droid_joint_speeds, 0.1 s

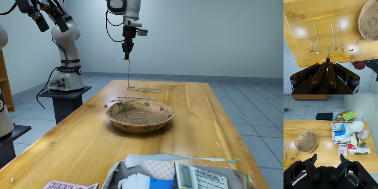R joints -2 -64 -9 -164 -7 126 -6, 342 -362 387, 44 -2 -90, 0 -100 2, 89. L joints 7 -21 -7 -150 -3 120 9, 361 302 237, -14 1 -99, -15 -99 1, 4. Camera 646 -858 391, -16 94 -31, 99 17 0

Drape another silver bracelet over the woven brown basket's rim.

[0.00, 0.00, 0.00, 0.00, 0.00, 0.00, 0.00, 0.00, -0.11, 0.13, -0.20, 0.21, -0.10, -0.07, -0.40, 1.00]
